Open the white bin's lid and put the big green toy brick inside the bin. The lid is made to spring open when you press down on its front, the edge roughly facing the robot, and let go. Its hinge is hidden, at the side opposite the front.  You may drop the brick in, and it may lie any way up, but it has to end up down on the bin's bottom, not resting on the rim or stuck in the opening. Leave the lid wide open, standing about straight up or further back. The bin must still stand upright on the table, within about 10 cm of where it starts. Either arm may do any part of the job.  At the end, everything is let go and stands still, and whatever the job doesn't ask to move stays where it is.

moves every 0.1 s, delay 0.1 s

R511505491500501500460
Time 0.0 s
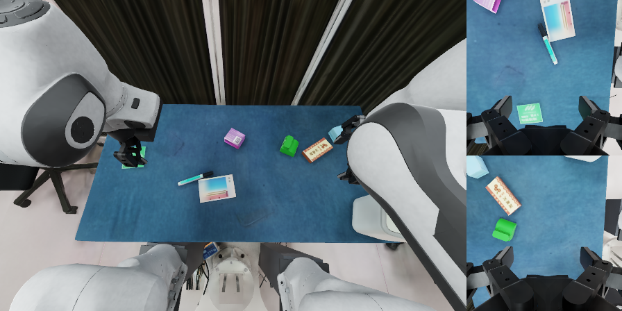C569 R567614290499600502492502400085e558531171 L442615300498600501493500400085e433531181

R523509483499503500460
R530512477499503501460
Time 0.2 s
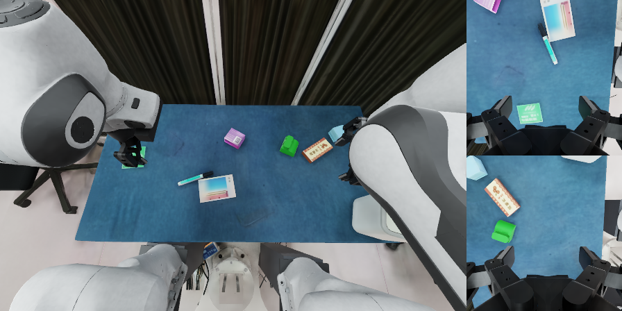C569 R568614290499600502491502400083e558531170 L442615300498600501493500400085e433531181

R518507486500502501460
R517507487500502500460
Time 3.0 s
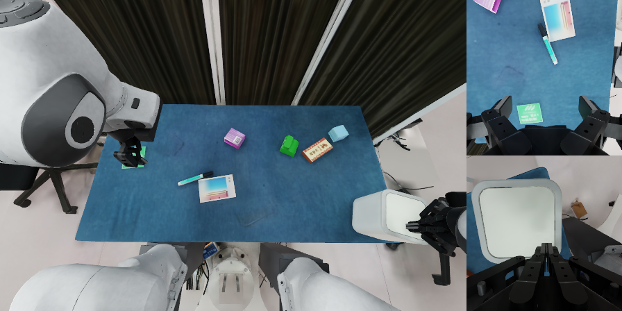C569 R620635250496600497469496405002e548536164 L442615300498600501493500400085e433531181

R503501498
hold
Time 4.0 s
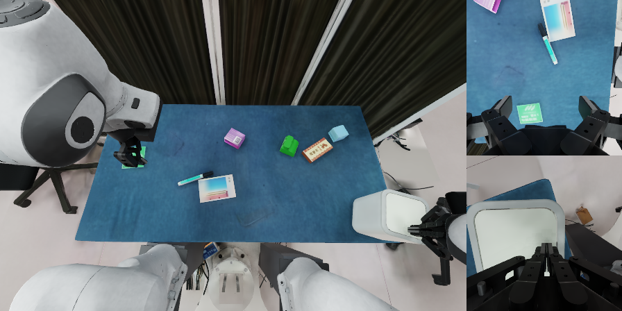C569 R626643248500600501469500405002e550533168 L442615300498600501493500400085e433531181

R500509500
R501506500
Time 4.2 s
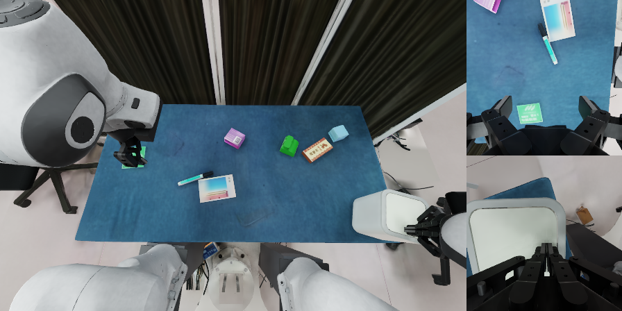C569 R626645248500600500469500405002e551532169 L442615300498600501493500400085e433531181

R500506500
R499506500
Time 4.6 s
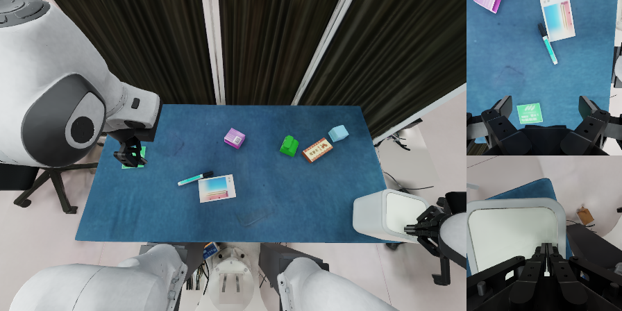C569 R627645248500600501469501405002e551532170 L442615300498600501493500400085e433531181

R498468497e489515476
R497451496e484521470
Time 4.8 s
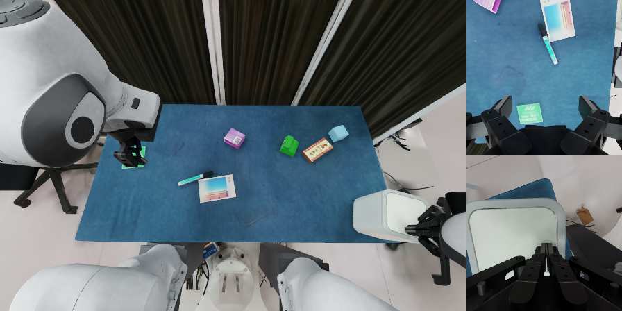C569 R627642248500600501469501405002e550533167 L442615300498600501493500400085e433531181

R497449497
R496455497
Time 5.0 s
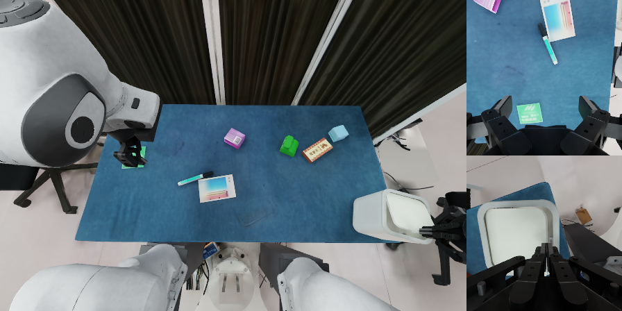C569 R627631247501600501469501405002e547538161 L442615300498600501493500400085e433531181

R497455498
R497473498
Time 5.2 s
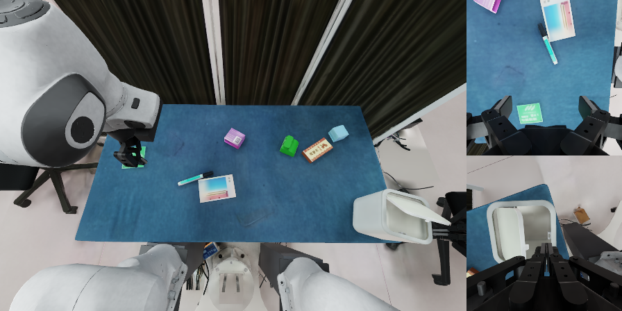C569 R626622246501600501469501405002e545540159 L442615300498600501493500400085e433531181

R498492499
R497505501
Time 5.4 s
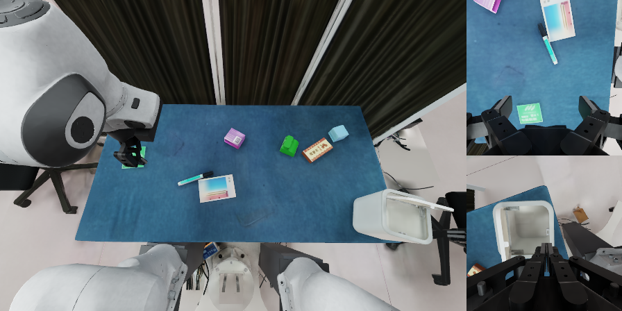C569 R626616246501600501469501405002e544541158 L442615300498600501493500400085e433531181

hold
hold
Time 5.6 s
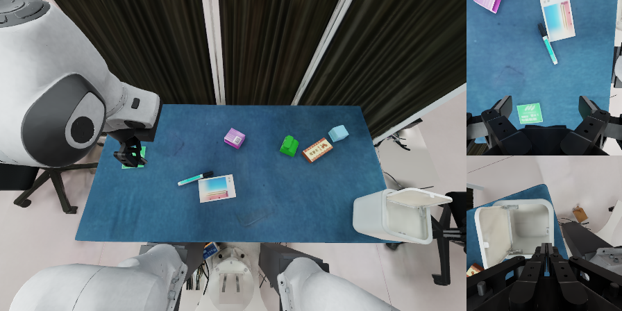C569 R626618246500600500469500405002e544541158 L442615300498600501493500400085e433531181

hold
hold
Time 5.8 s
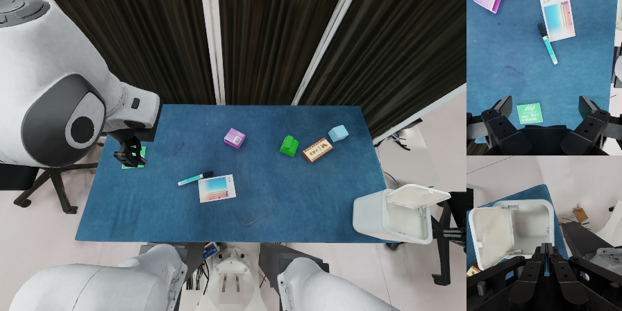C569 R626618246500600501469501405002e544541158 L442615300498600501493500400085e433531181

hold
R490501512500501500540
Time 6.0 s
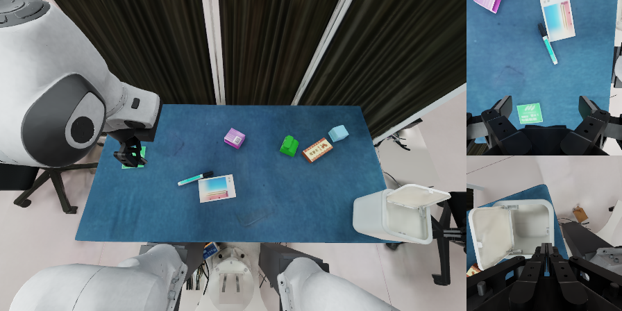C569 R626618246500600501469501405002e544541158 L442615300498600501493500400085e433531181

R481502524500501500540
R479503528499501500540
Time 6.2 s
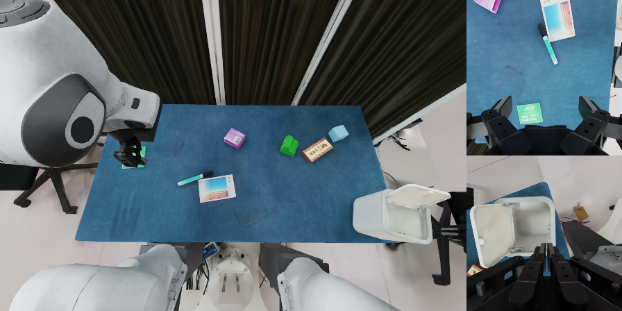C569 R623618249500600501468501405008e545540158 L442615300498600501493500400085e433531181

R482508525499501500540
R483511525500501500540
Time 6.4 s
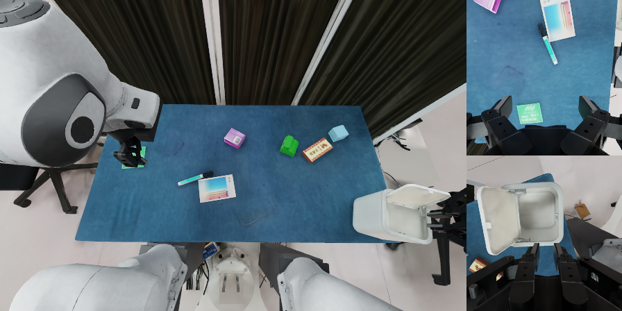C569 R619619254500600500468500405024e547539159 L442615300498600501493500400085e433531181

R480514527501501500540
R480515527500501500540
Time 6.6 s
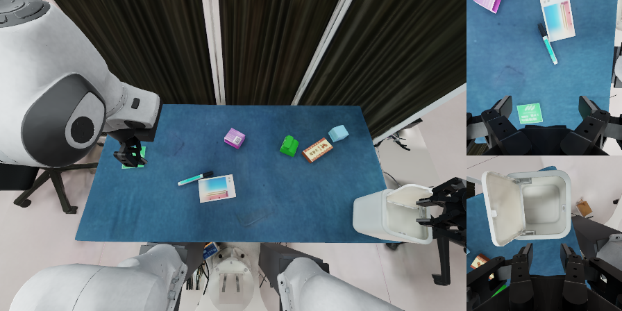C569 R614621260500600500467500406041e549537161 L442615300498600501493500400085e433531181

R481514526500501500540
R481514527500501500532
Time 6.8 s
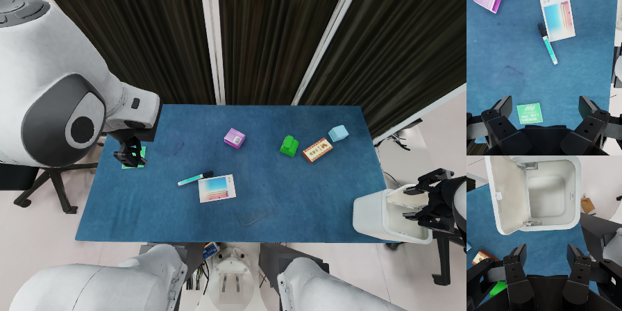C569 R610624265500600500466500406057e551535164 L442615300498600501493500400085e433531181

R489509515500501500524
R490510515500501500516
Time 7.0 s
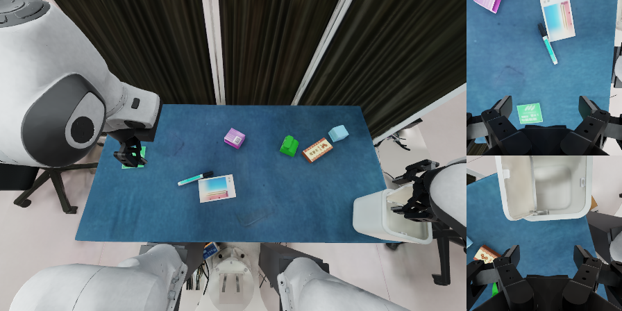C569 R606627270500600500466500406073e553533167 L442615300498600501493500400085e433531181

R486512520501501500507
R479517528
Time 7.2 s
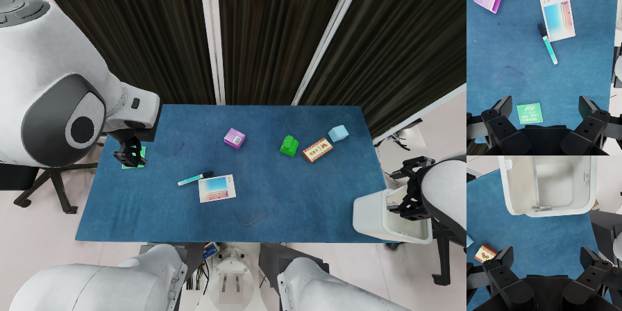C569 R604628273500600500465500406085e554532169 L442615300498600501493500400085e433531181

R480518527
R482515526500502500500
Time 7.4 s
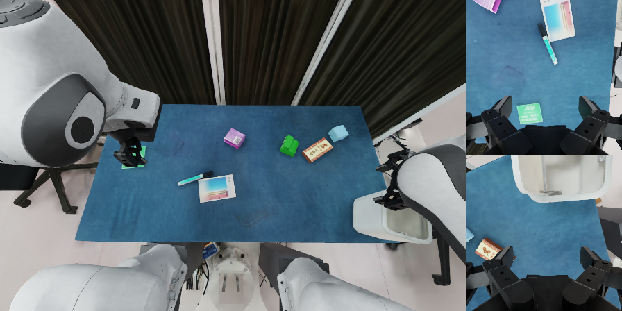C569 R600632279500600500465500406085e556530174 L442615300498600501493500400085e433531181

R482515526
R489510516
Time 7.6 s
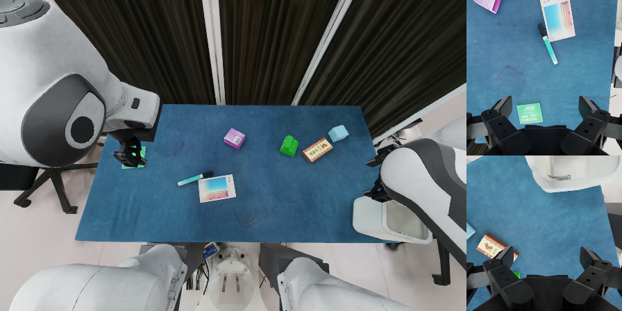C569 R596635284500600500464500407085e558527179 L442615300498600501493500400085e433531181

R490510515
R487512519
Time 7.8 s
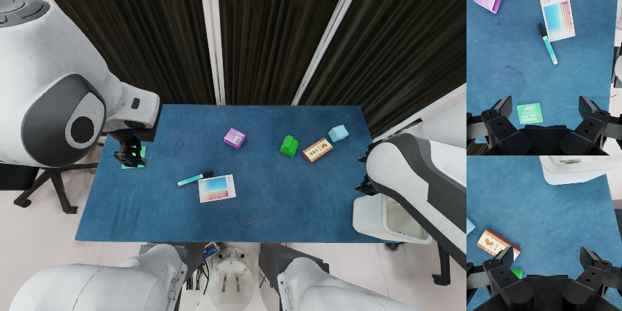C569 R593637287500600500464500407085e560526184 L442615300498600501493500400085e433531181

R480518527500501500500
R488512517
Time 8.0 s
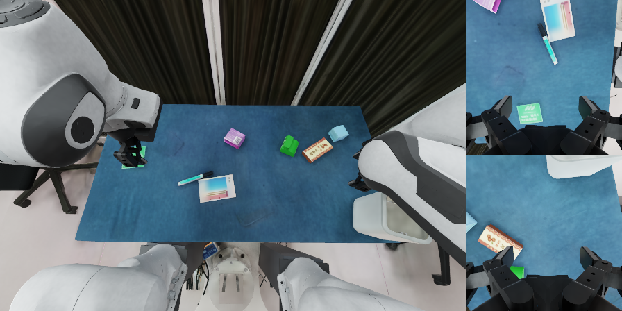C569 R589640292500600500463500407085e560525188 L442615300498600501493500400085e433531181

R491509515
R487511519500501500500
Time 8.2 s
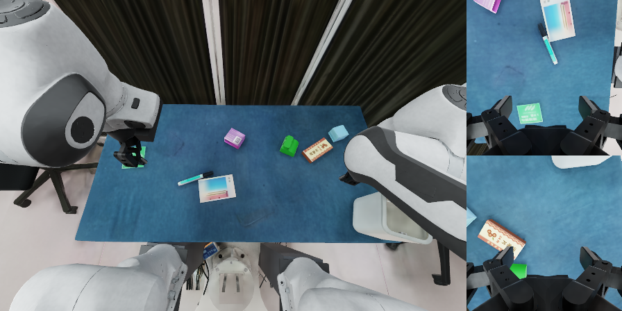C569 R587643295500600500463500407085e561523194 L442615300498600501493500400085e433531181

R479519527
R488513518
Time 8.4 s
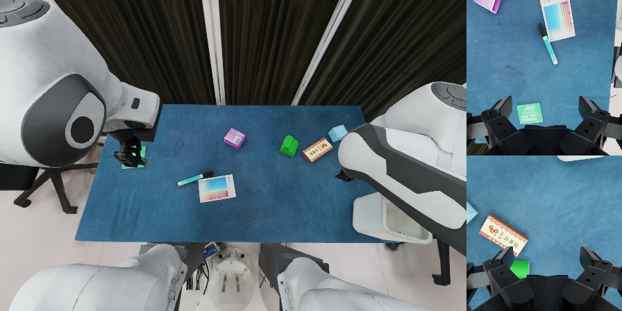C569 R583645299500600500462500407085e562523199 L442615300498600501493500400085e433531181

R491510515501501500500
R488512518
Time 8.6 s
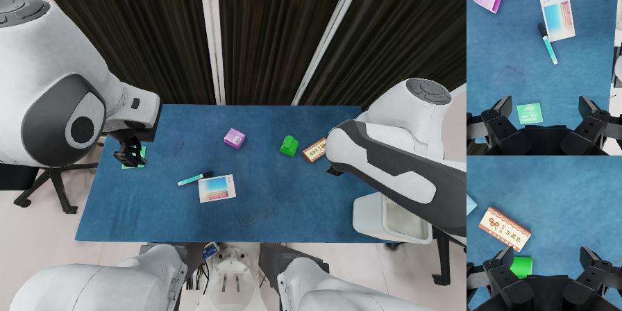C569 R581648303500600499462499407085e562523205 L442615300498600501493500400085e433531181

R480520526500501500500
R488514517
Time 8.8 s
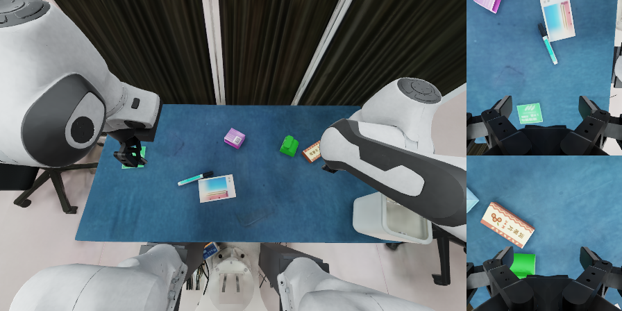C569 R577651307500600500461500408085e562523210 L442615300498600501493500400085e433531181

R492510515
R487512518500501500500
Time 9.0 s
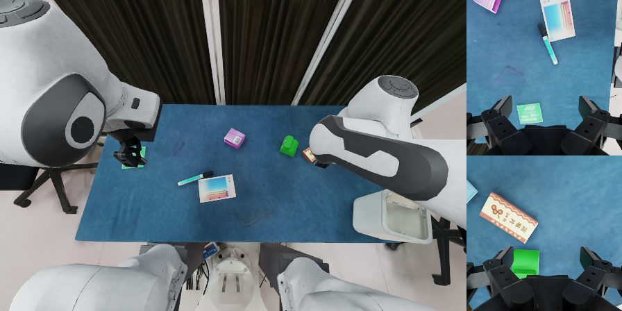C569 R575654311500600500461500408085e562523216 L442615300498600501493500400085e433531181

R480520526500502500500
R488515517
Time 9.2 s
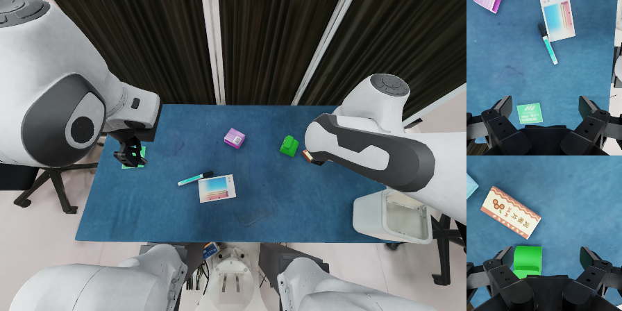C569 R571657315500600500460500408085e562524221 L442615300498600501493500400085e433531181

R492512514
R489513517
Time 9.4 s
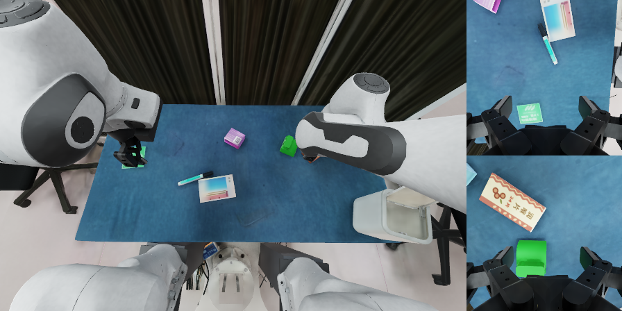C569 R569660318500600500459500409085e562525227 L442615300498600501493500400085e433531181

R482520523
R489516517500501500500
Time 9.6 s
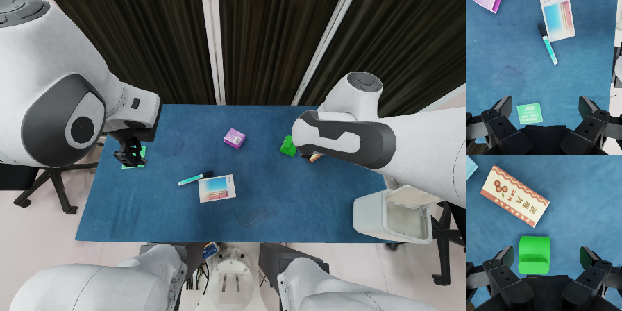C569 R566663322500600500459500409085e561526231 L442615300498600501493500400085e433531181

R495510511
R495509508
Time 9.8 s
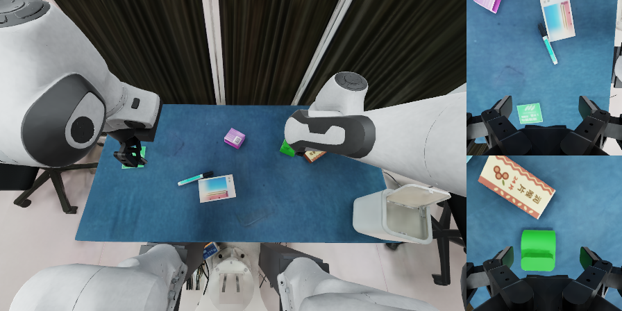C569 R564666325500600500459500409085e561528236 L442615300498600501493500400085e433531181

R493513509
R495513509
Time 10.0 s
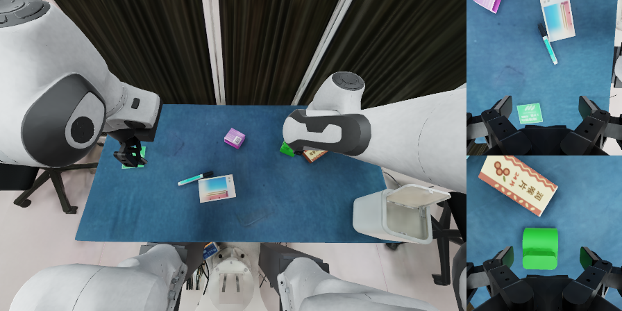C569 R562668327500600500459500409085e561529238 L442615300498600501493500400085e433531181

R497508507500501500500
R497506505
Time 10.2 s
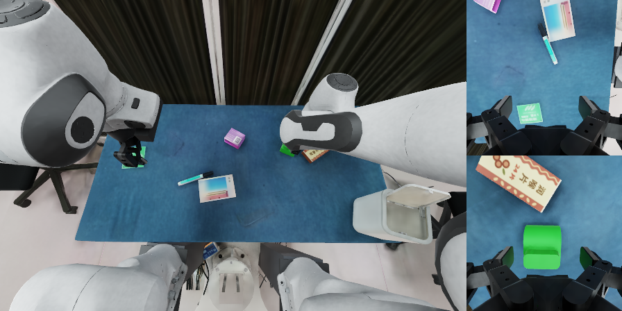C569 R561670328500600500458500409085e561530241 L442615300498600501493500400085e433531181

R497506504
R498506505
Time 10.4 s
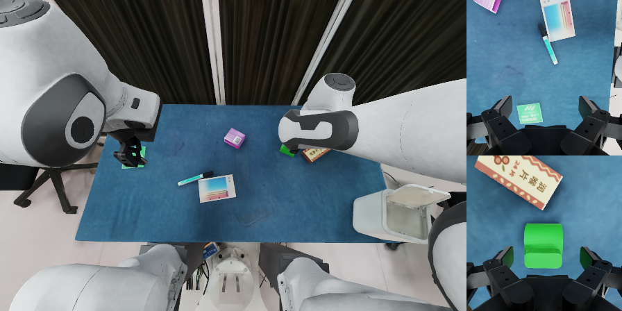C569 R560671329500600500458500409085e560531243 L442615300498600501493500400085e433531181

R498506505
R497506505
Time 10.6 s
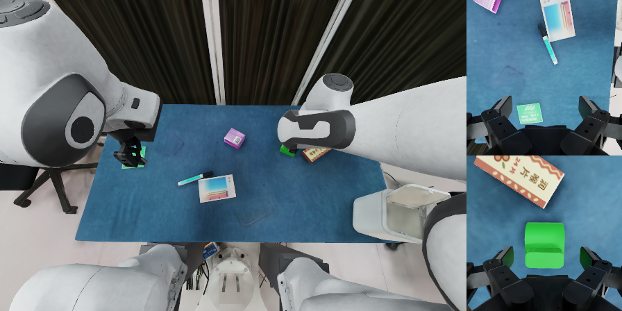C569 R560672330500600500458500409085e560531244 L442615300498600501493500400085e433531181

R498504503
R500502501
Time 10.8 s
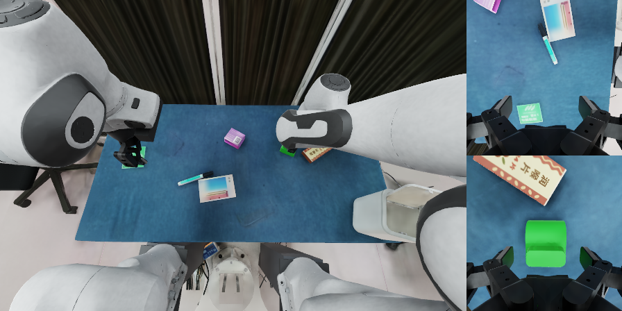C569 R559673331500600500458500409085e560532245 L442615300498600501493500400085e433531181

hold
hold
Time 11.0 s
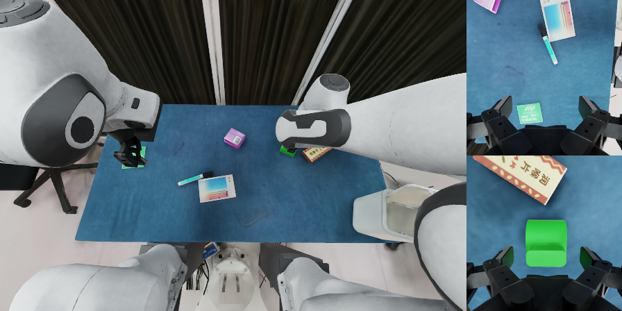C569 R559673331500600500458500409085e560532245 L442615300498600501493500400085e433531181

R500511501
R499521501
R499528502
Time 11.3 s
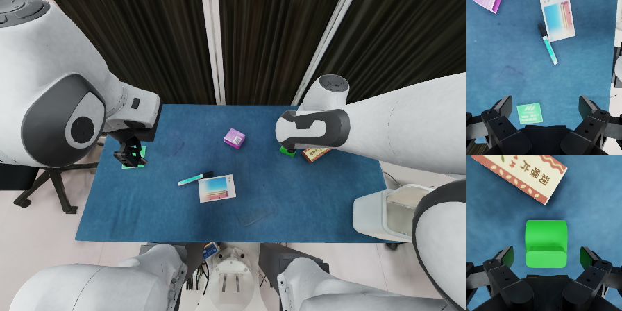C569 R559675331500600500458500409085e560533247 L442615300498600501493500400085e433531181

R500525502
R500515502
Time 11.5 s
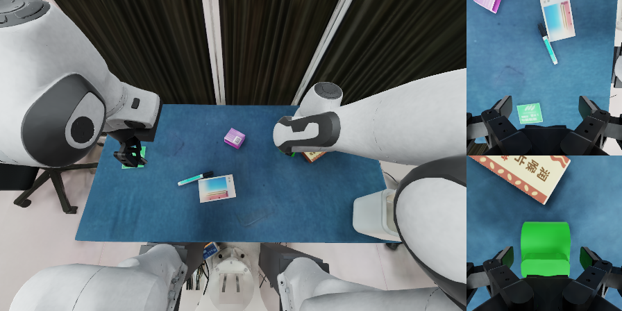C569 R559680331500600500458500409085e560535250 L442615300498600501493500400085e433531181

R501509501
R501504501500501500460
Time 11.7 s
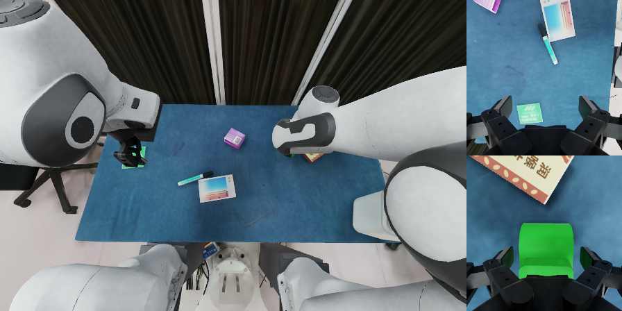C569 R559684331500600500458500409085e560537253 L442615300498600501493500400085e433531181

R501502501500501500460
R501502501500500500460
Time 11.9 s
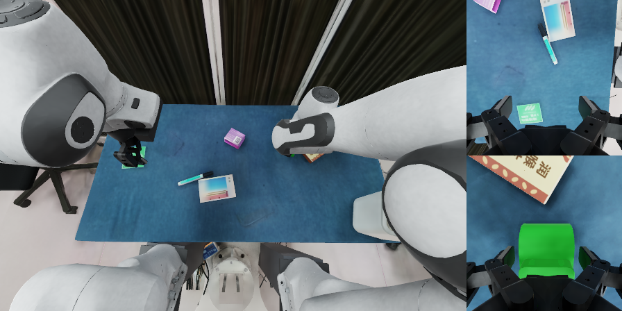C569 R559685331500600500457500410078e560537254 L442615300498600501493500400085e433531181

R500501500500500500460
R501501500500500500460
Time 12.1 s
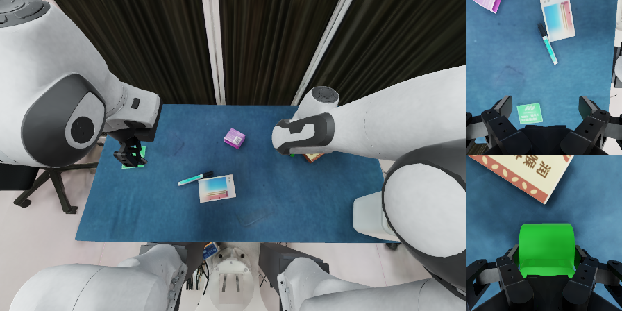C569 R559685331500600500457500410062e560537254 L442615300498600501493500400085e433531181

R500501500500500500460
R502479498500499500460
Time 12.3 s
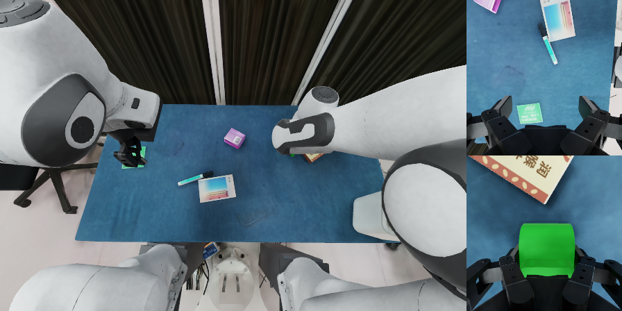C569 R559685331500600500457500410060e560537253 L442615300498600501493500400085e433531181

R503456495500499500460
R509444485500492500490
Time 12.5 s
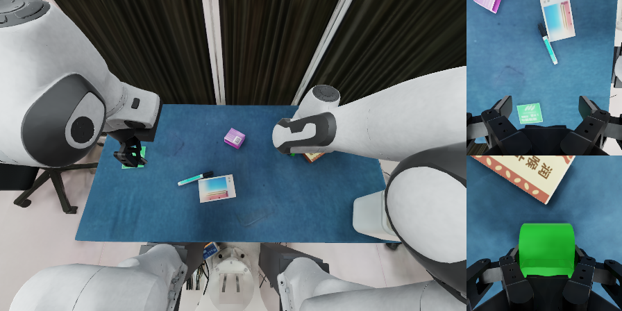C569 R559680331500600500458500409060e560535250 L442615300498600501493500400085e433531181

R513452476500484500490
R510481482500490500490
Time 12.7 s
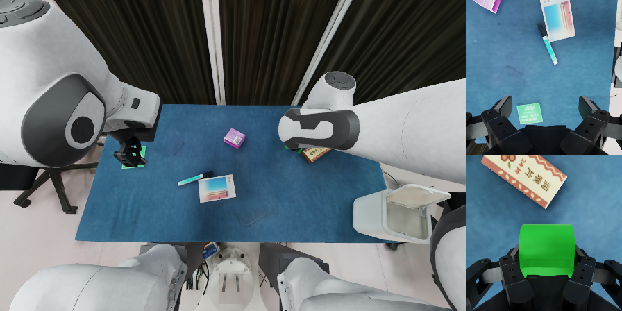C569 R561668328500600500466500406060e561530240 L442615300498600501493500400085e433531181

R503495494
R496502502
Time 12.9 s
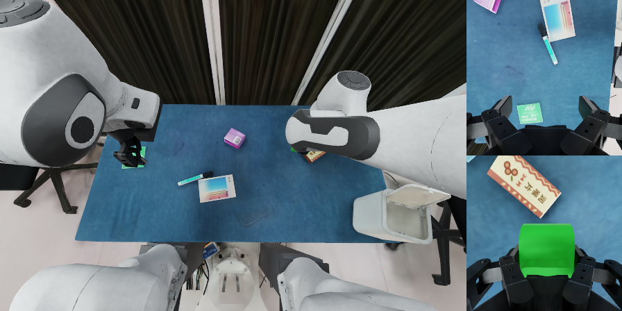C569 R564664325500600501471501404060e561527235 L442615300498600501493500400085e433531181

R498500502
hold
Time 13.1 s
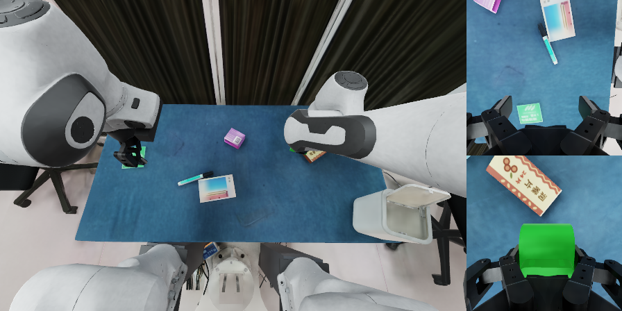C569 R563665325500600500471500404060e561528235 L442615300498600501493500400085e433531181

hold
hold
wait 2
